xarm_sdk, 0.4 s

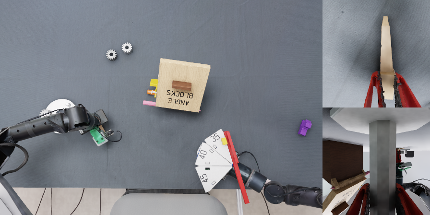R 209 -168 79, 50 80 -33, -85 53 0, 24. L 339 262 19, 0 0 -100, -46 89 0, 15. Camera 279 0 995, 11 1 -99, -2 -100 -1
right.set_servo_cartesian([208.6, -167.9, 79.4, -179.5, 70.6, -121.2])
right.set_gripper_position(206)
left.set_servo_cartesian([339.1, 261.6, 19.1, 179.9, 0.3, -152.3])
left.set_gripper_position(131)

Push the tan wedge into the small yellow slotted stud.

right.set_gripper_position(0)
left.set_servo_cartesian([338.0, 261.7, 30.3, 179.9, 0.3, -152.3])
left.set_gripper_position(0)
